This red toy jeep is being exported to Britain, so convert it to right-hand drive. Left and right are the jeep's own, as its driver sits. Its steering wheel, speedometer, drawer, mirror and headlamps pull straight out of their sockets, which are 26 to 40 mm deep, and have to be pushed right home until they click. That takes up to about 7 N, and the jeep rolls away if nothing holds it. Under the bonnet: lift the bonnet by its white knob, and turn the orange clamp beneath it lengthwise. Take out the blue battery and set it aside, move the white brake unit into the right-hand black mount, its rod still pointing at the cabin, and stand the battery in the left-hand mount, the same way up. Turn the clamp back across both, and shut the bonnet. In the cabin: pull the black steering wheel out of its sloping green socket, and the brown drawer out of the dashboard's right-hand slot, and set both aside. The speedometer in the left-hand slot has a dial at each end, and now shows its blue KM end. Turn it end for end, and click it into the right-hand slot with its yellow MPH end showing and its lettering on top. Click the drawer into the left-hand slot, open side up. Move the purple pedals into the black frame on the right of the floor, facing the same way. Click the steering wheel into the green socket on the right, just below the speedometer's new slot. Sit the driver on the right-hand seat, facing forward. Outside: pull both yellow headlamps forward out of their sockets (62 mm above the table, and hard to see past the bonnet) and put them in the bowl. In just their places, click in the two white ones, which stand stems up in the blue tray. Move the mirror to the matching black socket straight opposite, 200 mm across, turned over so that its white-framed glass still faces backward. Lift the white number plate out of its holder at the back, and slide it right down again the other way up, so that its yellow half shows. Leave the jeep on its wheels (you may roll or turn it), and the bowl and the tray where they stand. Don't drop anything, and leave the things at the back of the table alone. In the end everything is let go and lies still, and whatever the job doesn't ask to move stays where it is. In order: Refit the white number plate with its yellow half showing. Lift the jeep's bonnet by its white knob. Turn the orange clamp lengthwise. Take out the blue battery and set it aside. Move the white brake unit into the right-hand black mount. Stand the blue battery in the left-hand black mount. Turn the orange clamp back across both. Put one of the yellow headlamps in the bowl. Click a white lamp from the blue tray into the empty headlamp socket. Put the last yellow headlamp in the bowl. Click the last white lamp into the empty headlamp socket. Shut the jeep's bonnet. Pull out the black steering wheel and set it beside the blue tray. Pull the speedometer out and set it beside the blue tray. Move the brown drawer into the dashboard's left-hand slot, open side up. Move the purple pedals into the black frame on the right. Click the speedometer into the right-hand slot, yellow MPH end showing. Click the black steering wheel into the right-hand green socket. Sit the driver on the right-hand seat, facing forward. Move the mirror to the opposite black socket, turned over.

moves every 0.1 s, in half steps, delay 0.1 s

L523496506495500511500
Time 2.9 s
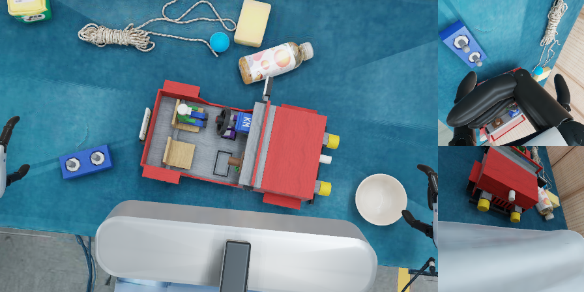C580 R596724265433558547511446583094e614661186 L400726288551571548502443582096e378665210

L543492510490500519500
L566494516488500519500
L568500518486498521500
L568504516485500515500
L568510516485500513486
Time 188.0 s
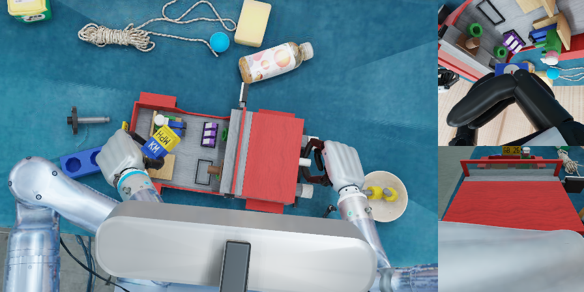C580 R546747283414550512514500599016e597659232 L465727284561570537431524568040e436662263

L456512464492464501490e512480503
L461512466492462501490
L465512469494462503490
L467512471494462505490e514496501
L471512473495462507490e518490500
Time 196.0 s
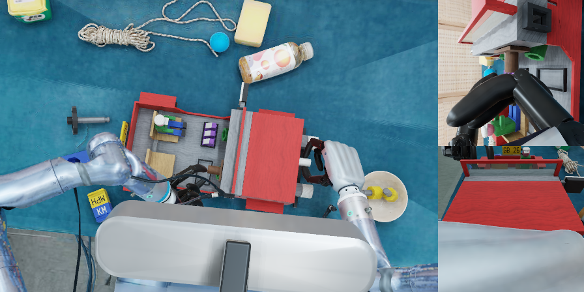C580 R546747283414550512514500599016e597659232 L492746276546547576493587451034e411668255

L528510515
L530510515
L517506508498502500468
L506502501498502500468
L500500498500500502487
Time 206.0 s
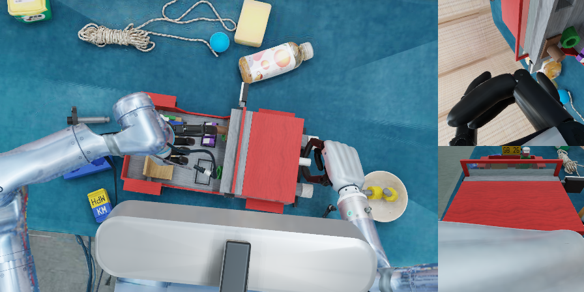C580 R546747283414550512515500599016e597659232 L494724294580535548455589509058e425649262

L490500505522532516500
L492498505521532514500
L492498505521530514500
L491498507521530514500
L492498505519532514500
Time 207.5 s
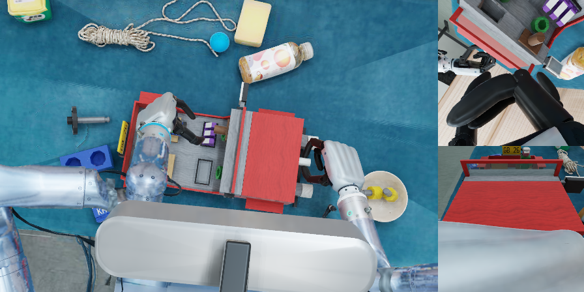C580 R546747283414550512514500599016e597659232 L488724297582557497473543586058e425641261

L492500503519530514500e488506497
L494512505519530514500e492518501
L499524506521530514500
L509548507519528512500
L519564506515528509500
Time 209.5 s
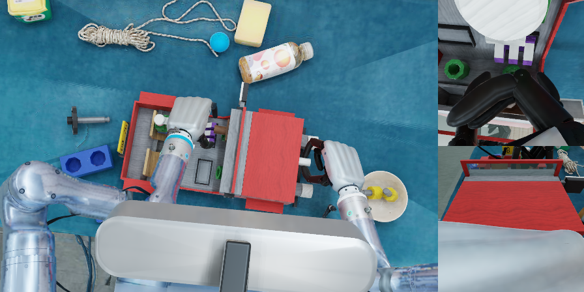C580 R546747283414550512514500599016e597659232 L496754302563576482515511598058e432666262

L502504500
hold
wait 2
L498512500500502500500
L498526498
L495534494
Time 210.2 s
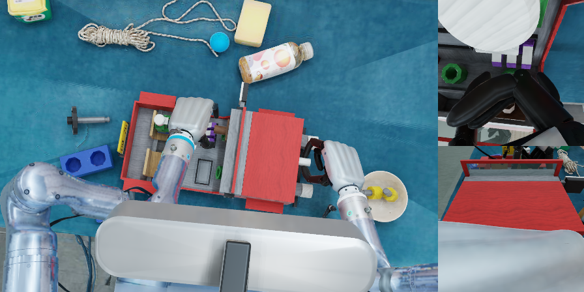C580 R546747283414550512514500599016e597659232 L496756302562576482516510598058e432668262

L497528494
L498522496500502498500
L498512498502502498460
L496506498500500500460
L498500500500498500460
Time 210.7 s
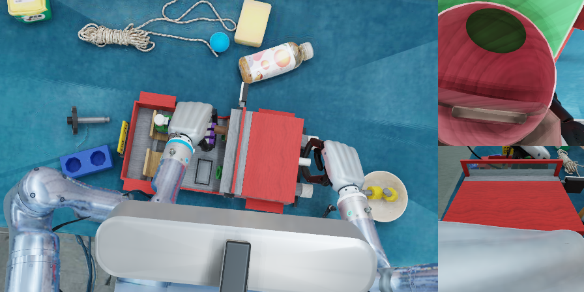C580 R546747283414550512514500599016e597659232 L496761301563576481517510598049e432672260

L498500500500500500460
L498500500500500500460
L498488500
L498474500
L500478502
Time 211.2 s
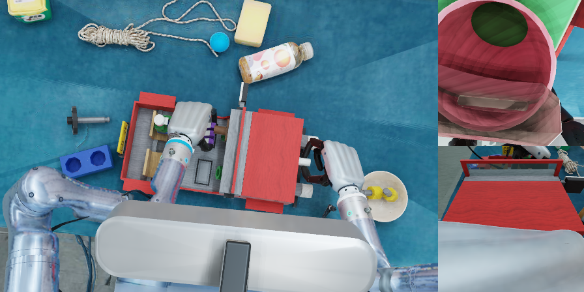C580 R546747283414550512514500599016e597659232 L495759301563576481517510598049e432671261

L500490504
hold
hold
L496500476
L491500451
L490502435
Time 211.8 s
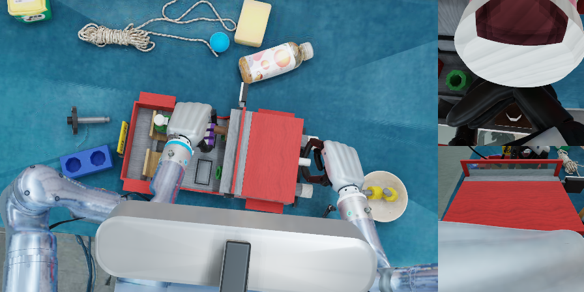C580 R546747283414550512514500599016e597659232 L495757296563576482517510598049e431671261

L491502443
L492502453
L492502461
L496500474
L498502480
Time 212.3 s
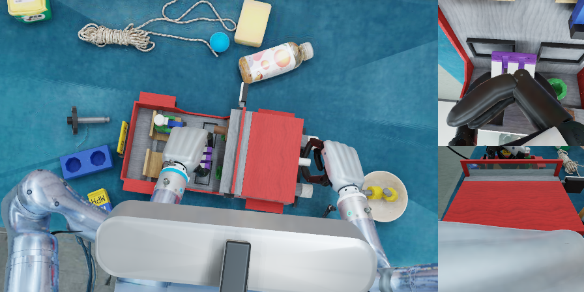C580 R546747283414550512514500599016e597659232 L493758285563576481517510598049e431675259

L496502482
L496504480
L496502482
L497502484
L497502484
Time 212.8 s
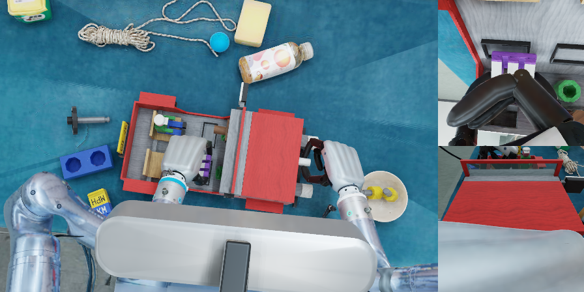C580 R546747283414550512514500599016e597659232 L493758281563576482517510598049e431677259

L497502484
L499502488
L500502496
hold
hold
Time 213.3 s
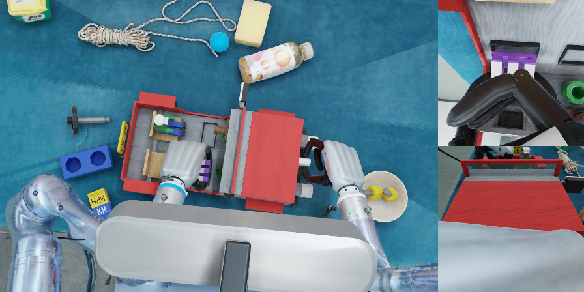C580 R546747283414550512514500599016e597659232 L492758279563576482517510598049e432678258

hold
L500504498502500502490
L500506498
L502508500502500504490
L500510502
L500512500
L500512500
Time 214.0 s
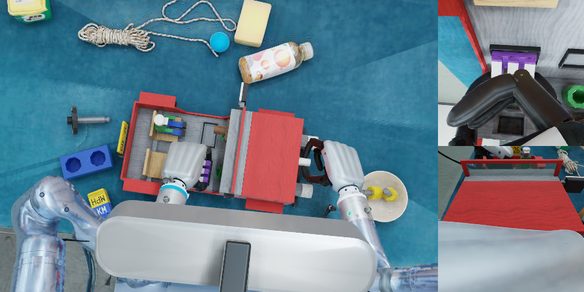C580 R546747283414550512514500599016e597659232 L492760279561577483516509598049e433680258

L502508500
hold
L500500500
hold
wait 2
L500500500500500500526
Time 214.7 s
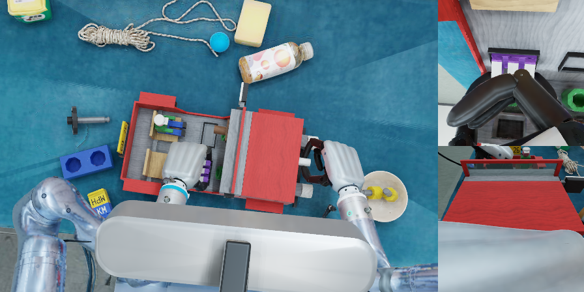C580 R546747283414550512514500599016e597659232 L492761279561577483516509598049e433680257

L500500500500500500526
L500500500500500500521
L500500500500500500506
hold
hold
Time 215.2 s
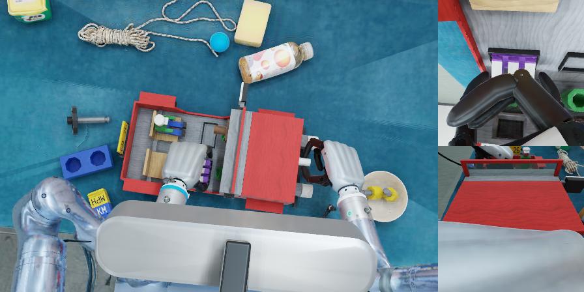C580 R546747283414550512514500599016e597659232 L492761279561577483516509598063e433680258

hold
L500484498
L498468496
L487450489502502496500
L478444482501506494500
L459460470503510488500
L448478461504514482500
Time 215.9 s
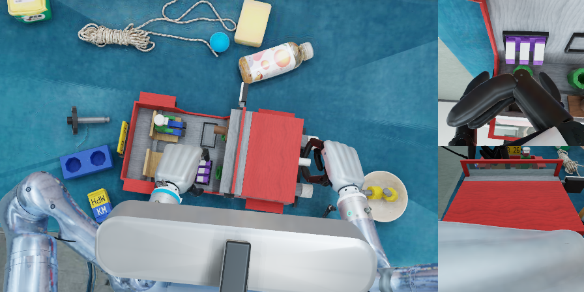C580 R546747283414550512514500599016e597659232 L489750275565573481521507597063e426675258

L444492457502516484500
L450490456502518484486
L445488453504518482486
L448490455504516484494
L446492457502516484500
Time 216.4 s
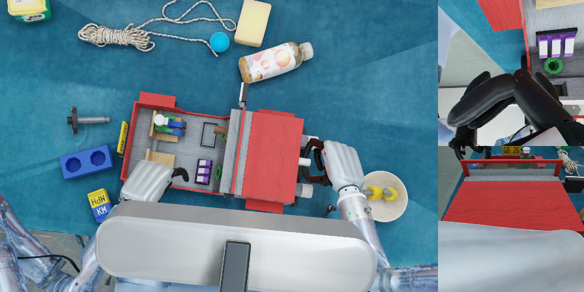C580 R546747283414550512514500599016e597659232 L476748263573562473535499594056e407671251

L446488455502518482500
L444492457505516486500
L446490459505518486500
L442488459504520484500
L444488463505520487500
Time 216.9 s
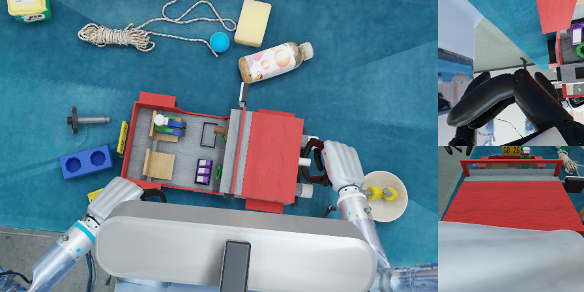C580 R546747283414550512514500599016e597659232 L463744253578549462548490587056e396666244

L443486465505524491500
L439482470505528491500
L448486479506524495500
L448484485506526499500
L438478486506534501500
